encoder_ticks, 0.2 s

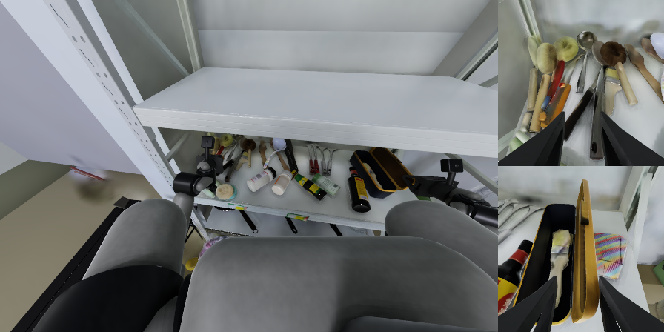R joints 24 34 60 -108 24 35 -45, 420 -602 139, 91 -10 -41, -10 -99 2, 40. L joints 22 26 6 -148 25 52 6, 523 195 159, 91 -13 -40, -14 -99 1, 34. Torso joints 611. Base. Camera 65 59 574, 70 -1 -72, -1 -100 0
2323,2431,2734,820,2326,2441,1533,40,2295,2339,2114,361,2334,2640,2113,34,611,0,0,2048

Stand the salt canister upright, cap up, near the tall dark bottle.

2359,2418,2714,768,2277,2389,1585,42,2295,2339,2114,361,2334,2640,2113,35,611,0,0,2048
